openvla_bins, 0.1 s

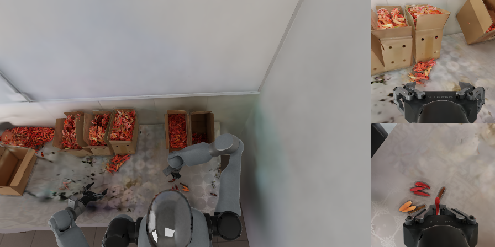R -77 386 1379, -8 59 80, -66 -64 40, 8. L -533 390 1241, 26 -33 91, 95 28 -17, 102. Camera 1446, 1 -55 -83

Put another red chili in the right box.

135 124 125 129 129 130 15 128 128 128 128 128 128 255
